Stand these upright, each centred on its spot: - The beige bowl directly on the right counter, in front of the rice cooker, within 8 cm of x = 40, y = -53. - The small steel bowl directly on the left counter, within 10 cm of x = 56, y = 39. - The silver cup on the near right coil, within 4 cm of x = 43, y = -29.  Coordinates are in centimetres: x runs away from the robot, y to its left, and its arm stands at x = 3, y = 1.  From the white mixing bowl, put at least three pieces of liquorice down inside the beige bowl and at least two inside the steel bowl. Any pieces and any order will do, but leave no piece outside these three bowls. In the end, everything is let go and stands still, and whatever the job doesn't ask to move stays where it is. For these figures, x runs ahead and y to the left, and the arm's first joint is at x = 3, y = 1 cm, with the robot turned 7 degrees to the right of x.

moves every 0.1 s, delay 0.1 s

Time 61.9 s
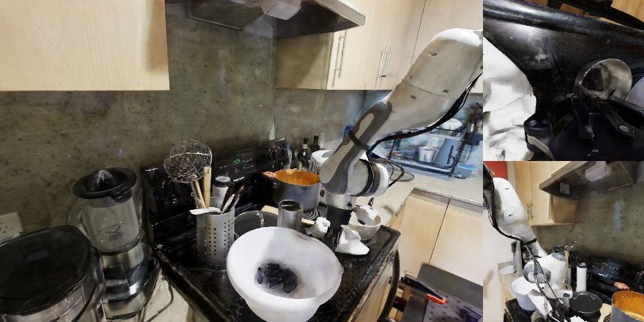C518 R576634411490598483442480421003e621480361

R495508506
R496508507
R497508506
R499508505
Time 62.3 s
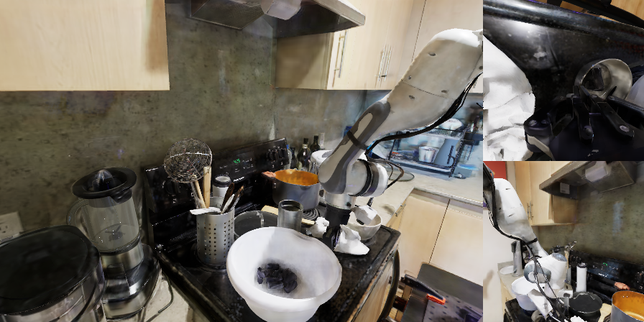C518 R574634411489598483442480421003e621480362

R501503504
R502498503
R503488503
R505479503
R506471502
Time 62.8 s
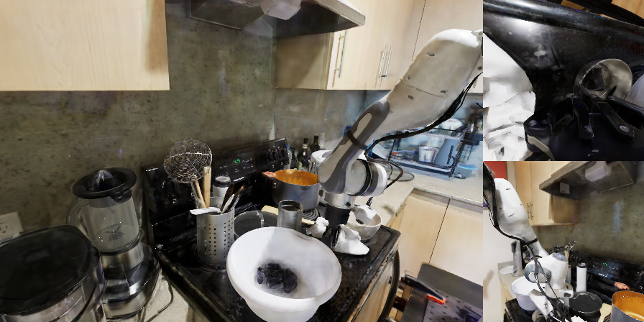C518 R575634412490598484442481421003e622480361

R506465499
R505471495
R505480492
R505488491
